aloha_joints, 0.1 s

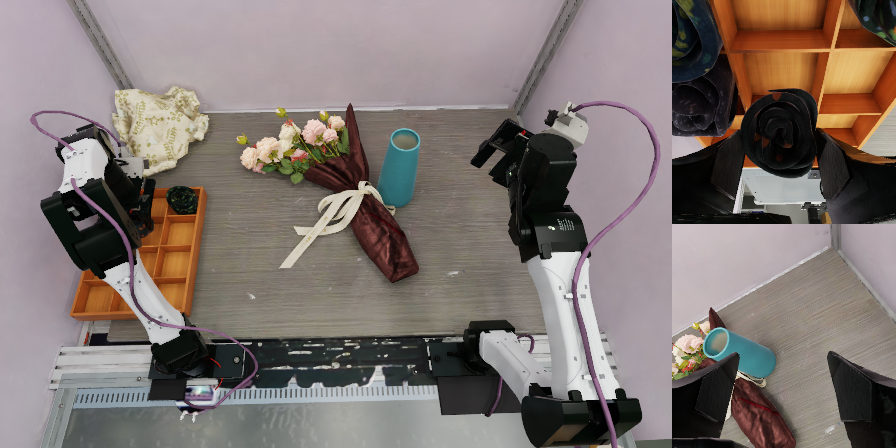R joints 0 51 62 -27 14 24, 309 -325 342, 93 -22 -28, -31 -90 -32, 86. L joints 26 117 97 -70 0 26, 312 484 93, 0 0 -100, 2 -100 0, 60. Camera -184 -7 953, 49 0 -87, -1 -100 -1
[0.458, 2.039, 1.685, -1.215, -0.006, 0.453, 0.70, 0.006, 0.890, 1.080, -0.474, 0.245, 0.417, 1.00]

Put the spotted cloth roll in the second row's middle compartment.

[0.457, 1.999, 1.706, -1.239, -0.006, 0.453, 0.23, 0.006, 0.890, 1.080, -0.474, 0.245, 0.417, 1.00]
